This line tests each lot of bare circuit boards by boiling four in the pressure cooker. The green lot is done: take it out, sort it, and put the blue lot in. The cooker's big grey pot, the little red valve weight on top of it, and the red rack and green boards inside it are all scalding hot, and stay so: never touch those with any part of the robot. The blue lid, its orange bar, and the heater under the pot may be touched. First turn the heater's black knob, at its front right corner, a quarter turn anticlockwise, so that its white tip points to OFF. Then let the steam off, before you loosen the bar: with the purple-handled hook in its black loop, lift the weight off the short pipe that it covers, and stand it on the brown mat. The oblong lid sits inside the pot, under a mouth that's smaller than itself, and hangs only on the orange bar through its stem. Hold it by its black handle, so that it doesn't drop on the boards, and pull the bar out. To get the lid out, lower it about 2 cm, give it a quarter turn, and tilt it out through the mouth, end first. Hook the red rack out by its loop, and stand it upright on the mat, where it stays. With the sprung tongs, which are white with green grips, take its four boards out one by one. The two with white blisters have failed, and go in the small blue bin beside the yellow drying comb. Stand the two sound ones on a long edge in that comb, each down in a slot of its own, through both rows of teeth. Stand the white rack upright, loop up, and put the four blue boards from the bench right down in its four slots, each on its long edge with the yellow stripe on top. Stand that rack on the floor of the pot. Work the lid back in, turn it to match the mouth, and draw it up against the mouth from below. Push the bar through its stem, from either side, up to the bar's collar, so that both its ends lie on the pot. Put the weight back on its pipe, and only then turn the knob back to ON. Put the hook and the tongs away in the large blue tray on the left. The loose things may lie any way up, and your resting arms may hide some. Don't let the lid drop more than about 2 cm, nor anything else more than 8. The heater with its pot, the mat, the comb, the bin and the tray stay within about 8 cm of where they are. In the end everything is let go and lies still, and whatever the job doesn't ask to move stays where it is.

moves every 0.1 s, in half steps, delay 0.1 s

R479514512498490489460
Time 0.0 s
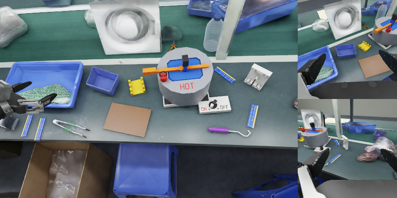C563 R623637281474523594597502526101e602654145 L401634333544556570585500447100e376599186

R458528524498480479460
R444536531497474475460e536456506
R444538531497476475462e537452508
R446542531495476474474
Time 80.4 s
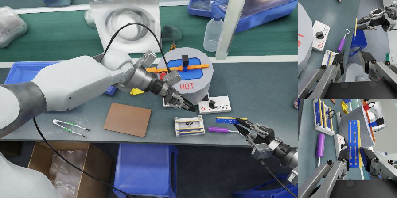C563 R553684315435527571516414548025e634649182 L516673326575559470512444418027e414575283

R460484514501486494490
R469492512499490496490
R462494514495488497490 Le512490501
R462488516495486493490e514478566 Le512490501
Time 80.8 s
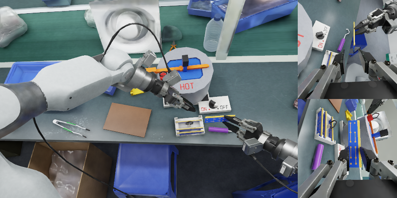C563 R543682317427531561507414551025e641640198 L516673326576558470511444418027e414574283

R485494511497494493490e498528520
R481484512500496500490
R479490510498494498490
R479488512500494500490
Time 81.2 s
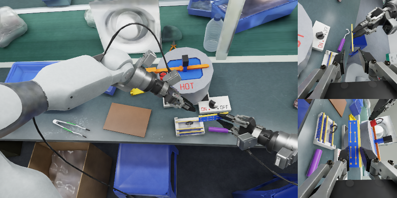C563 R539682319425535557501416554025e642640205 L516673326575559470512444418027e415574283

R483488511500496500490
R488492508500496498490
R488492508
R490494508500496500490
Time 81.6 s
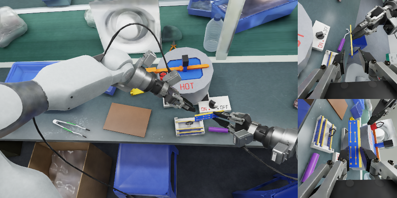C563 R535680320424537553498416554025e640649209 L516673326575559470512444418027e415573283

R489494506
R490492508500498500490
R493494505
R497496503
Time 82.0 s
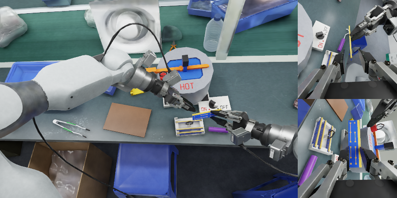C563 R533680321423537552496416555025e639653211 L516673326575559470512444418027e416573283

hold
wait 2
L523516497502502502492
L544530493505504503492
L550536486504504501494
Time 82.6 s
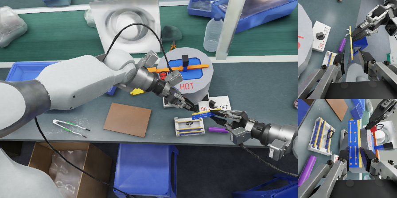C563 R533679322423537552496416555025e639653211 L518675326575560471512445417023e417574284

L545536483
L525524489498500500480
L510508492500500500480
L500500498500500500488
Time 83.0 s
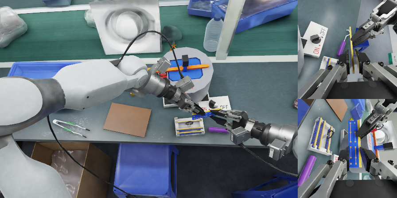C563 R533679322423537552496416555025e639653211 L525680324574560471511446417007e421576288

hold
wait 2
R500500500498498500521
R500500500498498500521
R500500500500500500519
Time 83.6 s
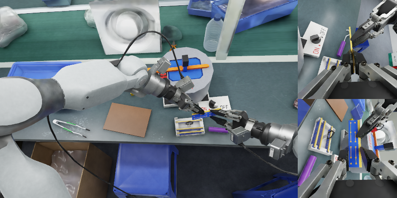C563 R533679322423538551496417555033e639653212 L525680324574560471511446417003e421576288

R498498498500500500506
hold
hold
hold
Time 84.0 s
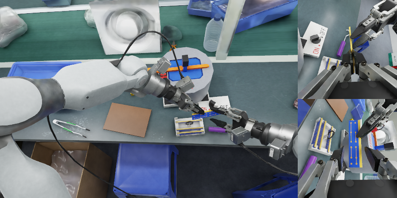C563 R533680321423538551496417555045e639652211 L525680324574560471511446417002e421576288

hold
R517490489
R534482477
R541480470 L486510509516504503498
R540484468 L472520516531510507498
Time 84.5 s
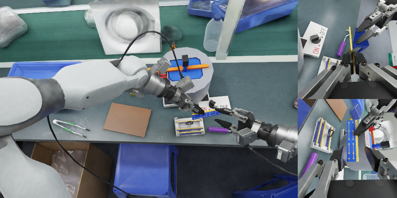C563 R538676319423537552497416555045e641640209 L525680324574561471510448415003e421575287

R521482488486494491524 L466524517537512508498
R507488506472488480524e480328582 L466524515535512508498
R497468526470486479517 L465524513535512508498
R498462536472486478505 L464524515536510506498
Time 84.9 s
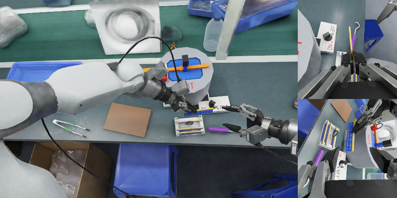C563 R541671317423548542489425565067e641603217 L518685329568571482504472404003e419572284

R503466535472488478500 L465526513536510506498
R504464538474490478500 L465530513535512508498e499484485
R502462537474490480500e434426578 L476538505522508505498e508494500
R502464537474488480500 L488546499509502504498
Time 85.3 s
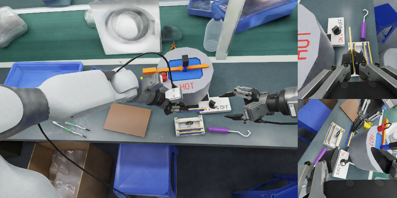C563 R541663322429567523472444578069e629579234 L512690334565576496497497400003e418570282

R504478529486494489500 L495534497
R504480529488496491500 L499522494
R504482519480494488500 L500518498
R500474529486494487500 L498520498
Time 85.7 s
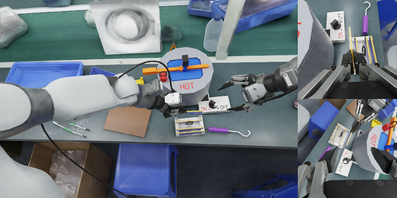C563 R541657326435575508462459583069e620571245 L511696333564577498497499400003e419571283

R502484521493498494500 L498512500
R503490515493498496500 L498508502
R501492513491496494500 L500508502
R499488516493496494500 L500508502
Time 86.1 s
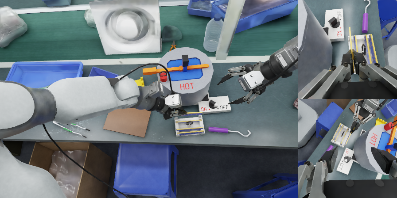C563 R541654329439579500458468585069e613568252 L511698333564577497497499400003e419573285

R501490515493498494500 L498508502
R501492513493498496500 L498506502
R501492513495498497500 L498506502
R502492511495498495500 L500506502
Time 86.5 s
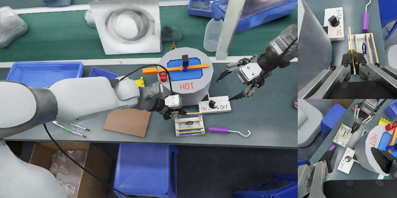C563 R540651331442581494455474585069e608567257 L510699333564577497497499400003e420573285

R500492508495498497500 L500506502
R500496508 L500504500
R503502507
hold
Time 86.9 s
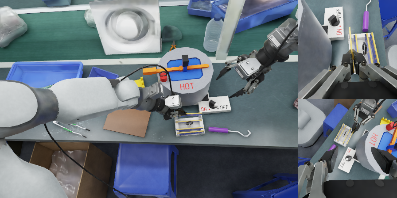C563 R540650333444582491453477585069e606567259 L510700333564577497497499400003e420574286

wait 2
R514480501498512508500 L502514500
R529460500496524518500 L504524501502502500498
R541448499495530522500 L502530500
R540452496496530520500 L500528502
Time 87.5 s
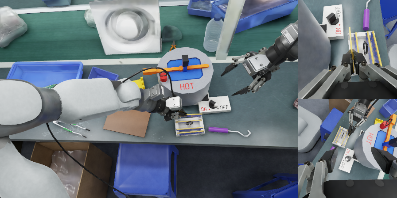C563 R544645333436577496465475590069e611568255 L511703333564577498496500400003e421575287

R538452496496530520500 L503518503
R538450496495530522500 L508508502
R538450496495530522500 L505506503500500500508
R538450496495530522500 L503508503
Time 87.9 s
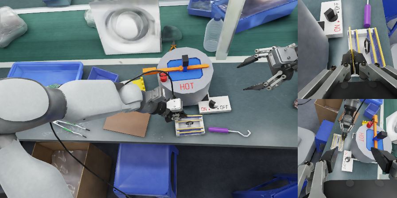C563 R551635332426567509489475596069e621571244 L512706333563577497496500400003e422577289

R523472497497516512500 L502512502
R509494498 L502512502
L500514502
L498514502
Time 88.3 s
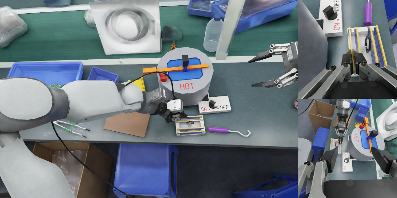C563 R555630332423561515500476597069e625573237 L512708334564577497496500400003e422578290

L498512500500500500514
L498506500500500500507
hold
hold
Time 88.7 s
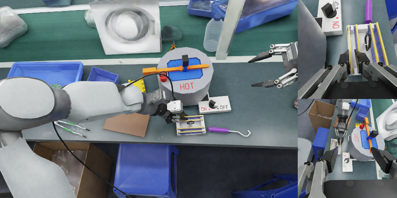C563 R554630331423561515500476597069e625573237 L512710333564577497496500400011e423579291

hold
hold
L500470502
L500440500
L502442500
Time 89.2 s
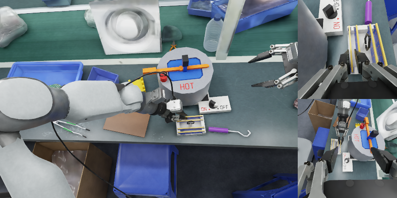C563 R555630331423562515500476597069e625573237 L511709334563577497496500400011e422579290

L503450497
L502450492
L503462478499504504500
L502480462498506508500
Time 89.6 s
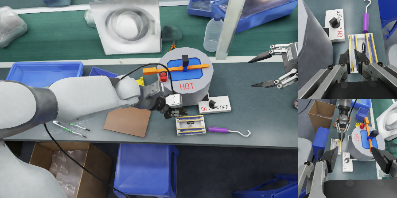C563 R555630331423562515500476597069e625573237 L511698334563577498496500400011e420572285

L509496447496510511540
L516502444497510512540
L537504459498508508539
L551506472499508506520
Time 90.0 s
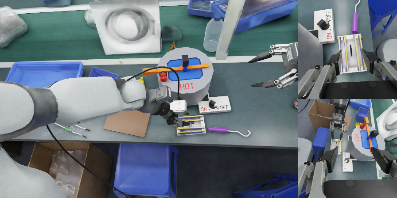C563 R555630331423562515500476597069e625573237 L513696325557582493490499400045e424567282

L561510484499506506509
L561510491499506506500
Re494490499 L538506494
Re492490498 L535504497500502502500e507518516
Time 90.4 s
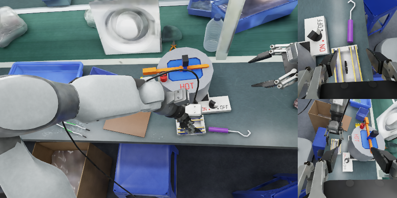C563 R555630331423562515500476597069e625573237 L522698322553584491487497401059e433567285

L538506496499502504500e504522519
L544504493
L525502497
L519502496498502502500
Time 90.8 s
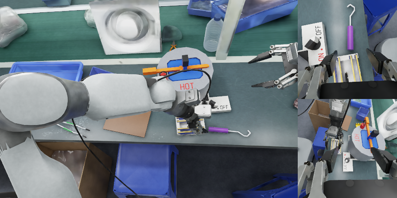C563 R555631331423562515500476597069e625572237 L529699321551585490485497401059e435570289

L521502498e495520513
L523502497e488526516
L519500496
L517500497500502500500
